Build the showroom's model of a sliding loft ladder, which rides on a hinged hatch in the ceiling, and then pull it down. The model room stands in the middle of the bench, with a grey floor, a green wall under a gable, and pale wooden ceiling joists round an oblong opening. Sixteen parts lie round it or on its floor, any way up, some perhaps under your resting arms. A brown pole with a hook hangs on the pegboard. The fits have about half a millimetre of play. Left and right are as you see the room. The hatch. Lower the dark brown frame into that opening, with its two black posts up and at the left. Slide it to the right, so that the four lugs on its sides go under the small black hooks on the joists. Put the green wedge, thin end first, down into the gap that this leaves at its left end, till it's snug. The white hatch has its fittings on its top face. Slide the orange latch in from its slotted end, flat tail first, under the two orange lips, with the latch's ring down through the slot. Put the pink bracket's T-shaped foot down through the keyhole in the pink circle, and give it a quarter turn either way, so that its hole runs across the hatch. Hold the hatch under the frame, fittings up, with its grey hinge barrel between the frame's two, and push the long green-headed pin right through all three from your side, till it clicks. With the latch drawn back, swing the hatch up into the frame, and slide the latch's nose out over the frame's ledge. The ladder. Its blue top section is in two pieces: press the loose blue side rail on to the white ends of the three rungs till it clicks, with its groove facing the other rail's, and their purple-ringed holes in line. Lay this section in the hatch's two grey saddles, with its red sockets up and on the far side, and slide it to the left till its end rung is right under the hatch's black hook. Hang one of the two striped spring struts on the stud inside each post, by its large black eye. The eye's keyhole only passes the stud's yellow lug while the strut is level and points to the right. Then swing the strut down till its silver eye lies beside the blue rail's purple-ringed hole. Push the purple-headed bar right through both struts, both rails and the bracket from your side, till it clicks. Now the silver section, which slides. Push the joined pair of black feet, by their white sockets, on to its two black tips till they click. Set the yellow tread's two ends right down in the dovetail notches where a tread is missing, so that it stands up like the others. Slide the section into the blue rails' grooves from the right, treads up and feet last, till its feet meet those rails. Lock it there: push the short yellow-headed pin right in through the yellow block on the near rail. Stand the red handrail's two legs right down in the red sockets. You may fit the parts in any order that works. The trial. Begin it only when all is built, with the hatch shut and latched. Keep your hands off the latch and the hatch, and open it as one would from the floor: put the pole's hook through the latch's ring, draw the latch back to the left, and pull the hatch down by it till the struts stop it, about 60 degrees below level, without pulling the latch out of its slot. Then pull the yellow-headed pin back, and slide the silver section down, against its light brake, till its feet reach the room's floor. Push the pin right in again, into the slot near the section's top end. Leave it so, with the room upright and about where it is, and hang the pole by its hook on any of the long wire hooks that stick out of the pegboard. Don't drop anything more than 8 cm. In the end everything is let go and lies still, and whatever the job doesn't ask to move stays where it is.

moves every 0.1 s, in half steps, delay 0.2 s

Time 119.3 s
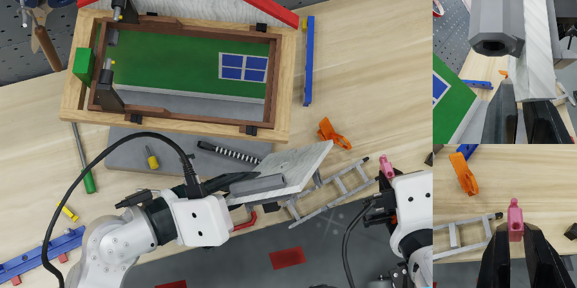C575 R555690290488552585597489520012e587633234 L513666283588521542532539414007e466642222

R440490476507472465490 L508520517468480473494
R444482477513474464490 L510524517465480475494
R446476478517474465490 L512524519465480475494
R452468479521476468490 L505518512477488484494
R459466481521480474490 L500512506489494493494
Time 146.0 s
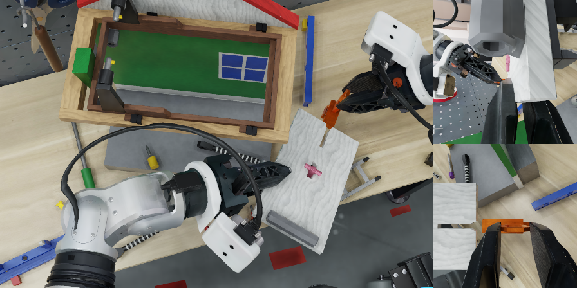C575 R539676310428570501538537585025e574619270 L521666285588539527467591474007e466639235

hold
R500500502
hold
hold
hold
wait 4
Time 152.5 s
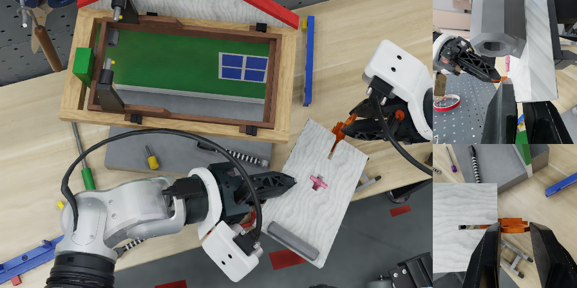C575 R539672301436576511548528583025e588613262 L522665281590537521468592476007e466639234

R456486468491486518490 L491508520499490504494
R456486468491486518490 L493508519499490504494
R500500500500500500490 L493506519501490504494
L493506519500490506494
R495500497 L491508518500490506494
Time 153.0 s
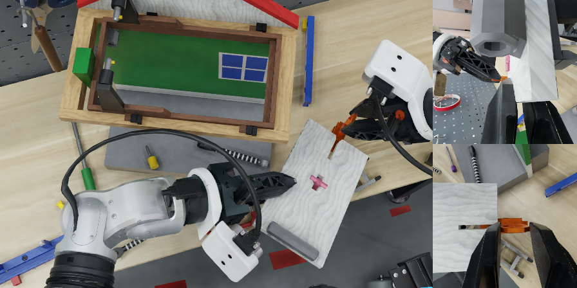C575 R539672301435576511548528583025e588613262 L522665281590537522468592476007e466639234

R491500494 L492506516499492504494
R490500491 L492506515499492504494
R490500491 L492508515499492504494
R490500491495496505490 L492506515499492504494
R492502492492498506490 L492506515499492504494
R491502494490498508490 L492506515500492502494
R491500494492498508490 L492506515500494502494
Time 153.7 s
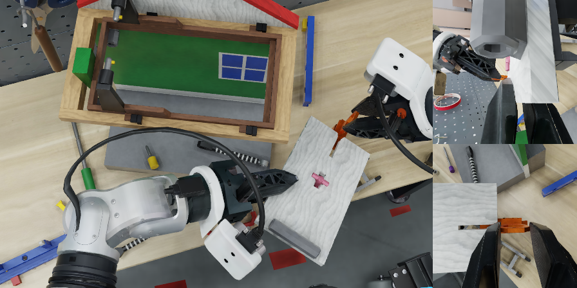C575 R540672302436576512549529582025e588613262 L522665282590538523467592476007e467639234

R488498489492496506490 L493504511
R484496481494494507490 L494504507
R483494477494494507490 L495504505
R480490472494494507490 L495504505
R480492474494494507490 L494504507
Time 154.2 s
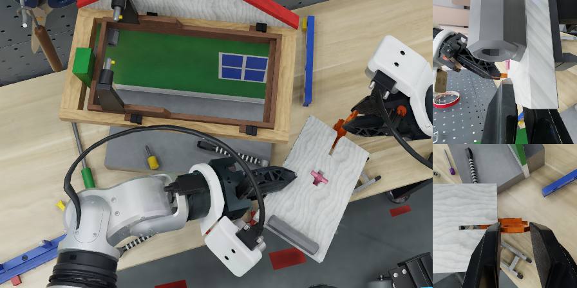C575 R540672302435575512550530581025e587613263 L522665283590538524468592476007e467639235

R479494476492494508490 L494504507
R477496478492492508490 L492506508499494504494
R477496478492492508490 L492506508499494504494
R478494480494492509490 L494504509
R476494480494492509490 L494504509
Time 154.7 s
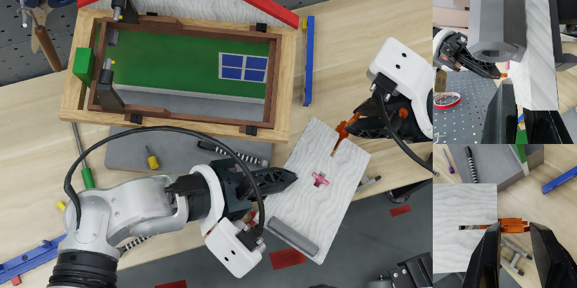C575 R540672301436576512551530581025e588613262 L522665282590537523468592476007e467639234

R476494480494492509490 L494504509
R478494480494492509490 L494504509
R476494480493492511490 L493504511
R476494480493492511490 L493504511
R478494480493492511490 L494504509
R476494480493492511490 L494504509
R476494480493492511490 L493504511
R478494480493492511490 L493504511
R478494480493492511490 L492504508
R479496484491492510490 L492504508
R485498488489494512490 L494504509
R488500491489494512490 L494504509
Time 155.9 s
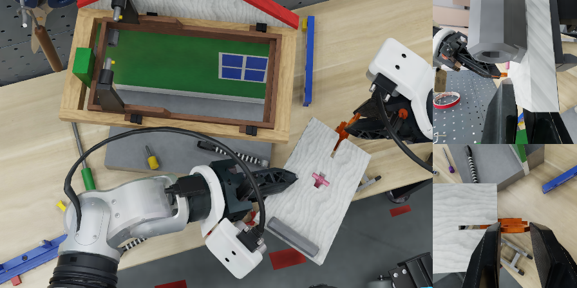C575 R540672301436576512551530581025e588613262 L522665282590537524468592475007e467639234

R491500494489494512490 L494504509
R496502499490494508490 L495504505
R515508512494500500490 L497502495
R516508508 L497500495
R517506506 L499500496
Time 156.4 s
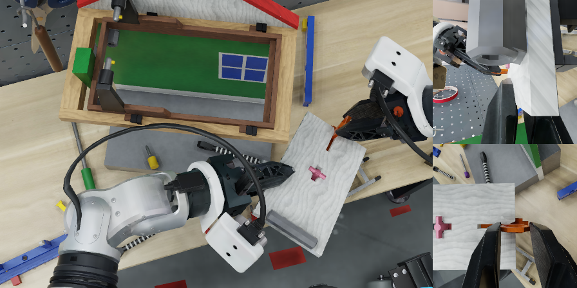C575 R537672300429570503544541580025e586615264 L522666285588539527468591474007e467639234

R515504506 L499500496
R515504506501504494490 L499500496
R515504506501504494490
R513504507501504494490
R513504507501504494490
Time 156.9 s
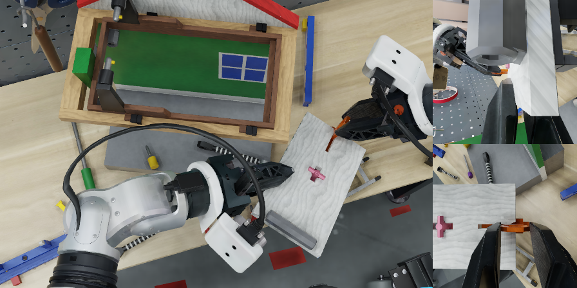C575 R537672300428570502543542580025e585615264 L522665285588539527468591474007e467639234

R511504505
R509504504
R509504504
R509502504
R509502504
R509504504
R509502504
R509502504
R509504504
R509502504
R509502504
R509502504503504495490
R509500504506506491490
R504500499504504493490
R490496489500500502490
R484494483 L497504503
R484492481 L499502504
R484492481497496505490 L499502504
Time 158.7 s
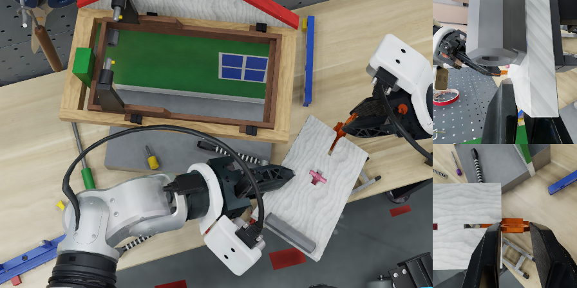C575 R539672301433574507549537579025e586614263 L522665284589538525468591475007e467639234

R484494483497496505490 L499502504
R483496485496496507490 L497504505
R483494485496496507490 L497502505
R481494487496494507490 L497502505
R481496487496494507490 L497504503
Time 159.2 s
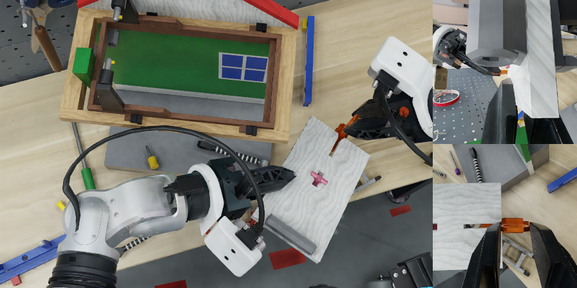C575 R540672301434574509550536579025e587613263 L522665283589538525468591475007e467639234

R483496487496494507490 L499502504
R483496487496494507490 L499502504
R485496488496494507490
R485496488497496505490
R485494488497496505490
R484494490497496505490
R484494490496494507490
R484496490496494507490
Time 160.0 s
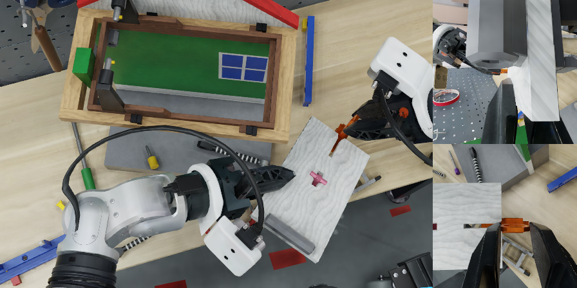C575 R540672301434575509550535579025e587613263 L522665283589538525468591475007e467639234

R484496490496494507490
R484496490496496507490
R486494490497496505490
R486494490499496506490
R487496493499496506490
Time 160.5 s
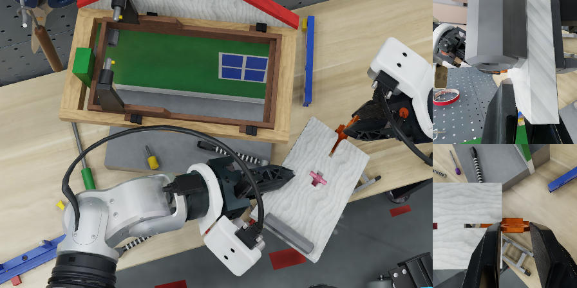C575 R540672300434574508550536579025e587613263 L522665284589538525468591475007e467639234

R489496495
R496498501
R510502509503504495490 L506498493
R510502509503504495490 L504498493
R508502508 L504498493
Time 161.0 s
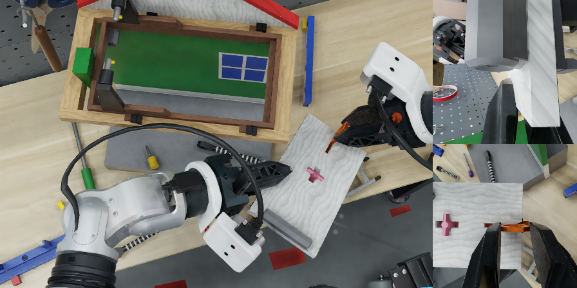C575 R537671298430571504545540580025e587614263 L521665285588539527468591474007e467639234

R508502508 L504498493
R508502508 L503498495
R508502508 L503498495
R507502506 L503500495
R505502505
R503500503
R503500503
hold
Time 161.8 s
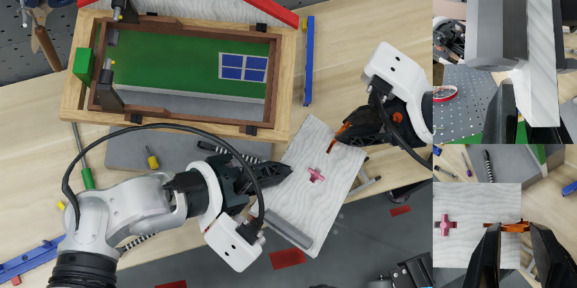C575 R537671298431572505546540579025e587614263 L521665285588539527468591474007e467639234

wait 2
R497496495
R494494490
R491494487
R487492484
R486492488
R483492485
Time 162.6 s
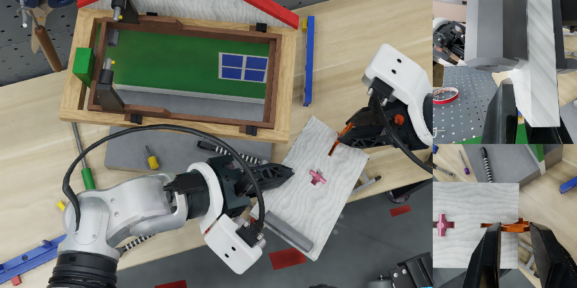C575 R538671298433574506548537579025e588613262 L522665284589539526468591475007e467639234

R480490482499498506490 L497500503
R480490482498496508490 L497500503
R479490486496496507490 L497500505
R479492486496494509490 L497500505
R479492486496494509490 L497500505
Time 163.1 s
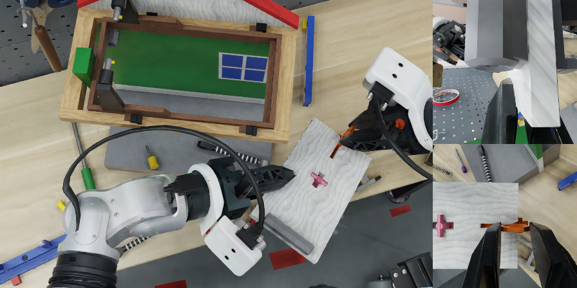C575 R538671297435575508550535579025e589612261 L522665283589538525468591475007e467639234

R478492488496494509490 L499500506
R479492486496494509490 L499502504
R481492487496496509490 L499502504
R480492489496496507490
R482494489496496507490
R486494490498496508490
R505502503 L503500495
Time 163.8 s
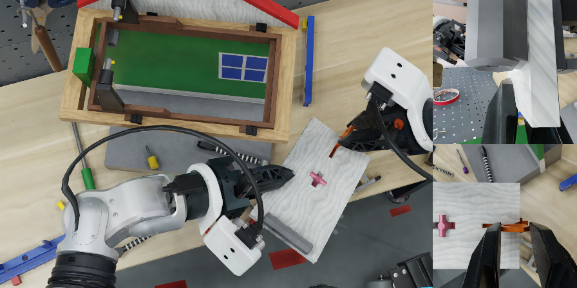C575 R535669295431572505547539579025e589612261 L521665285588539527468591474007e467639234

R507502506 L503498495
R507502506 L503498495
R507502506 L503498495
R507502506 L503498497
R505502505 L501500496
R505502503
R505502503
R505502503
R503502503
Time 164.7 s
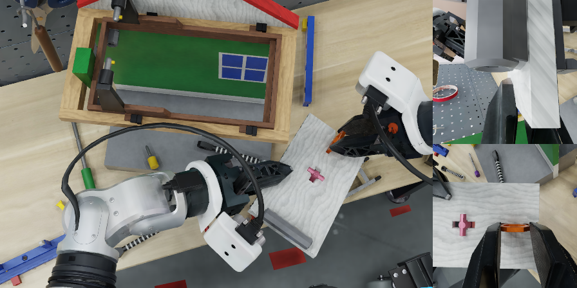C575 R535669295430571505546540579025e589612261 L521665285588539527467591474007e467639234

R503502503
R503502503
R502502500500500498514
R502500500500500498513
R502500500500500498510
R495500495 L505488505501500494494
R493502494 L507486506501500494494
R495500495 L505488503
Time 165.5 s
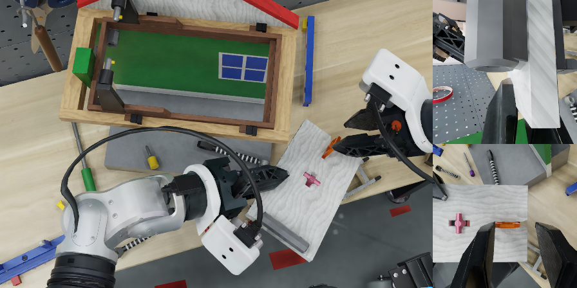C575 R536669296432573507548538579036e589612261 L520667284587541526465590473007e466639234

R497500497 L506492501
R497500497 L504494501
L504496501
L504496501
hold
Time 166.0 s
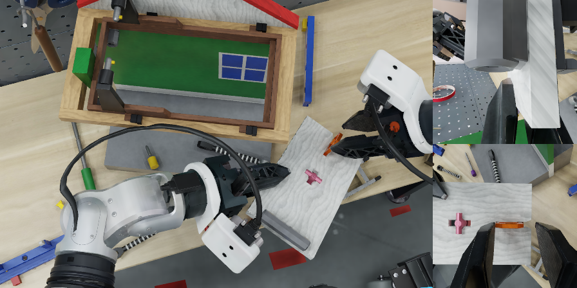C575 R536669295431573506547538579036e589612261 L521666284588540527467591473007e466639234

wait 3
R511490499
R519480499
R525472498
R525470498
R517480498 L494504499487498495494
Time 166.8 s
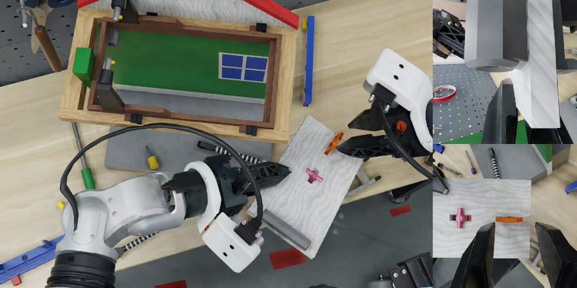C575 R538668295432573506547537580036e590610261 L521666285588540527467591474007e466639234

R506490500 L489508495472494487494
R500496500 L483512494461490482494
L481512493457488481494
L478508497458486479494
L478506498460486479494
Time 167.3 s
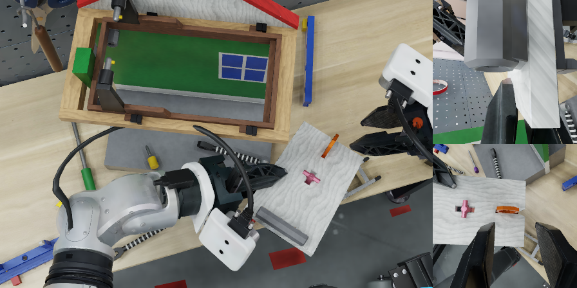C575 R540665295432573505546538580036e592607260 L519667284590537524476586456007e467639235

L476506498460484478494
L475504500462484478494
L476504498462482478494
L476506496462482480494
L478506498462482478494
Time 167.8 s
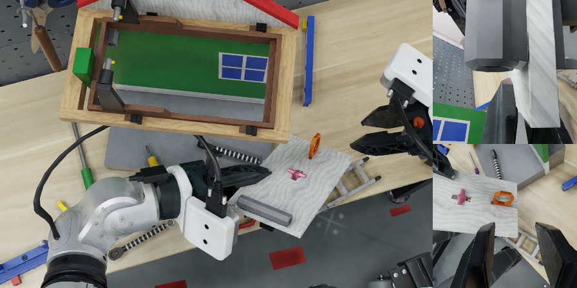C575 R540664295431572506547538580036e592607259 L515667284592529525496572431007e467639235

L478506498462482478494
L480508497462482478494
L486506497460484478494
L488502497462486478494
L490502498462488478494
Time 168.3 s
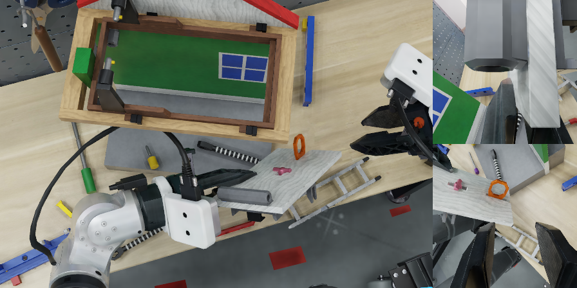C575 R540664295431572506547538580036e592607259 L511668284593521531516551415007e467640232

L491502496462488478494
L488502497462488478494
L488502499462488478494
L483502502462488478494
L484504500462490478494
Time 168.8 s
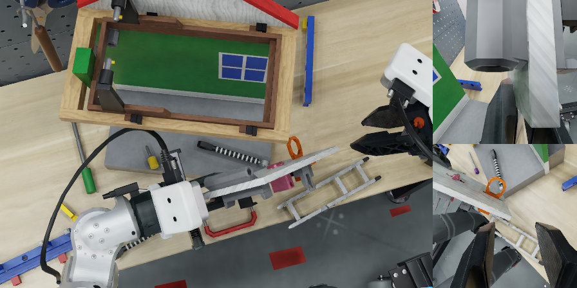C575 R540664295431572506547538580036e592607259 L510668284592513536533518407007e467642228

L484504500462490478494
L484504500462490478494
L482506499462490478494
L482506499463492476494
L482506499463492476494
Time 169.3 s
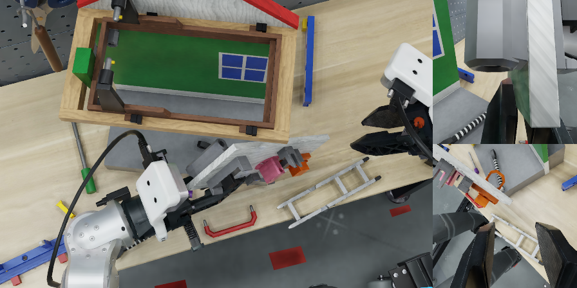C575 R540664295431572506547538580036e592607259 L507668285591507542542484411007e467642226

R495502495515496498500 L482506499460492478494
R488502489530490497500 L482508499460492478494
R477498484540484498500 L480506499460492478494
R468492488546482499500 L480506499463492476494
R463492491546482499500 L480506499463492476494
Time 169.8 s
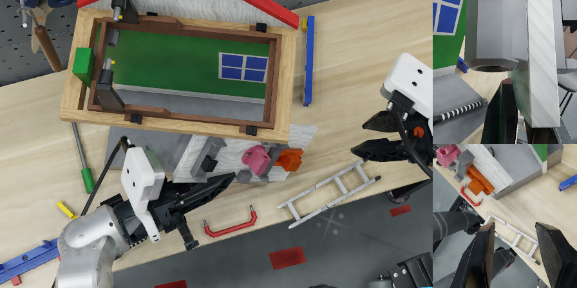C575 R540665293433573513545527585036e593607257 L504668286588503547542452423007e466642225

R461492490546482499500 L479506501463492476494
R461496490546480499494 L479508501461492476494
R463500484544480499494 L477508500461492476494
R465502483544478499494 L477506500461492476494
R468502481544478499500 L477506500461492476494
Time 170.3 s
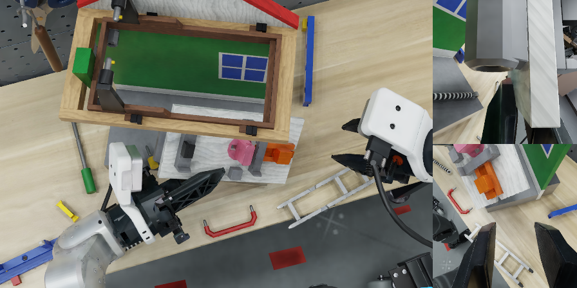C575 R534664293432568527536499593033e595608255 L501668287586500552535428441007e466642225

R468502481544478497500 L479504503461494476494
R468502479542480496500 L479502503463494476494
R471500478543480494500 L477502500463494474494
R473500477543482494500 L477500500463492474494
R475498477542482496495 L479498503464492472494
